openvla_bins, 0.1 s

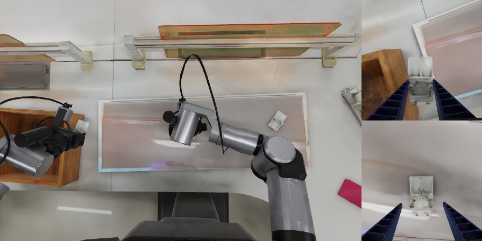R 34 45 946, 4 6 100, 98 -19 -2, 77. L -387 44 843, 7 -20 98, 96 27 -2, 44. Camera 1011, -4 -6 -100

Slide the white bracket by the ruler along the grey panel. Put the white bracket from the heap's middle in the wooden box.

130 126 116 128 129 130 193 121 129 127 129 127 122 0
